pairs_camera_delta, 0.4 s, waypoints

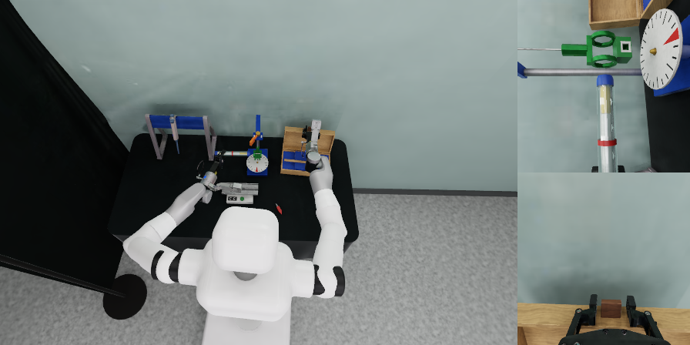R 263 -221 1458, 9 -71 70, 99 10 -4, 37. L -171 -89 1406, 35 -76 55, -2 58 81, 24. Camera 1333, 1 -49 -87

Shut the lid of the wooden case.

R: position x=+0 y=-4 z=+3 rotation rx=+0.0 ry=+0.3 rz=-0.1 grip=-17 | L: position x=+0 y=+0 z=+0 grip=-19
